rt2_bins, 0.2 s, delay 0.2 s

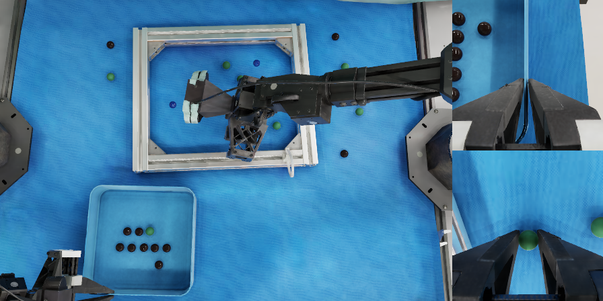R 56 -29 17, 2 18 -98, 99 -13 -1, 14. L -258 193 62, 0 -73 -68, -100 0 0, 3. Camera -159 11 791, 21 -3 -98, 2 -100 3

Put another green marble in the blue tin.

0 122 132 149 128 128 128 243 128 128 128 128 128 128 255
